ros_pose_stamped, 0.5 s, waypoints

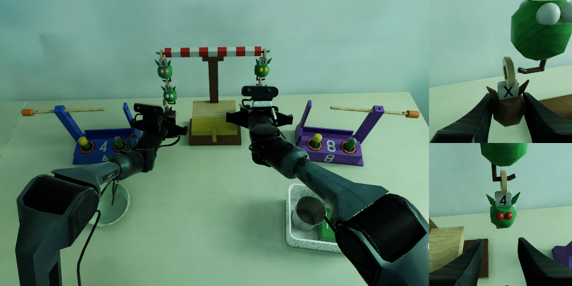R 522 -119 183, 86 -5 -50, -6 -100 -1, 43. L 572 143 107, 93 -18 -32, -20 -98 0, 37. Camera 16 -12 766, 56 1 -83, 0 -100 -2
right_pose: {position: {x: 0.5224, y: -0.1185, z: 0.1830}, orientation: {x: 0.867, y: -0.029, z: 0.498, w: 0.011}}
right_gripper: {position: 0.0425}
left_pose: {position: {x: 0.5720, y: 0.1431, z: 0.1074}, orientation: {x: 0.810, y: -0.081, z: 0.578, w: 0.056}}
left_gripper: {position: 0.0375}

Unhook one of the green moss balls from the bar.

right_pose: {position: {x: 0.5653, y: -0.1242, z: 0.1598}, orientation: {x: 0.872, y: -0.027, z: 0.488, w: 0.015}}
right_gripper: {position: 0.0435}
left_pose: {position: {x: 0.5099, y: 0.1601, z: 0.1060}, orientation: {x: 0.835, y: -0.081, z: 0.542, w: 0.055}}
left_gripper: {position: 0.0266}
